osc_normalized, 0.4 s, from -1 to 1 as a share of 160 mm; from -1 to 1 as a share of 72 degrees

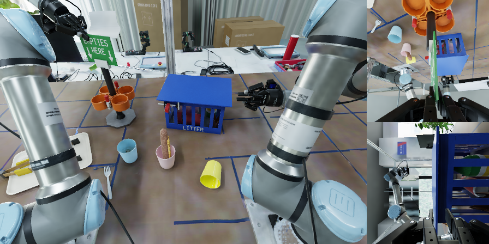R 491 -295 188, 15 99 0, 0 0 -100, 26. L 622 310 415, -33 -73 -59, 91 -42 0, 4. Camera -144 -25 651, 73 -3 -68, -6 -100 -2

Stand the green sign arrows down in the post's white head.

[0.000, 0.000, 0.000, 0.000, 0.000, 0.000, 0.39, 0.000, 0.000, -0.026, 0.000, 0.000, 0.000, 1.00]
